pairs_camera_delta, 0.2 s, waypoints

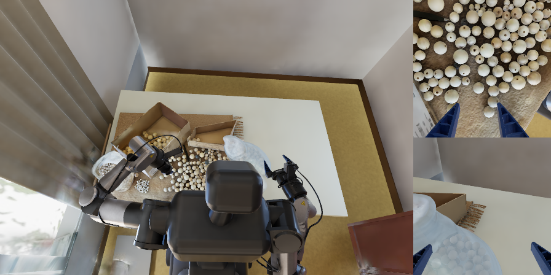R 349 115 1157, -27 -69 67, 96 -26 12, 101. L -191 166 1188, 29 38 88, 51 71 -48, 37. Camera 1315, 1 -46 -89

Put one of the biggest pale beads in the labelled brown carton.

L: position x=+4 y=+18 z=+32 rotation rx=-3.1 ry=-6.2 rz=-0.2 grip=-1
